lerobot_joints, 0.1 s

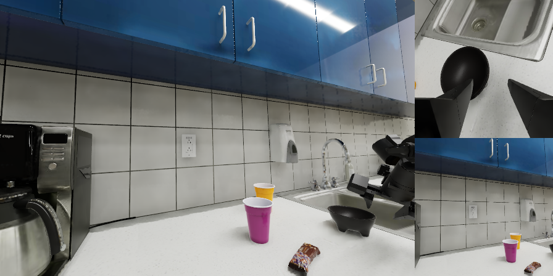R joints -39 87 59 -21 -1 32, 320 -251 91, 52 -39 -76, -84 -42 -35, 50. Camera 51 407 286, 93 -35 8, -35 -94 -2
{"j1.pos": -38.7, "j2.pos": 87.1, "j3.pos": 58.8, "j4.pos": -21.3, "j5.pos": -1.0, "j6.pos": 32.0, "grip.pos": 58}

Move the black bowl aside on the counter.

{"j1.pos": -38.6, "j2.pos": 94.3, "j3.pos": 60.1, "j4.pos": -15.3, "j5.pos": -1.0, "j6.pos": 32.0, "grip.pos": 52}
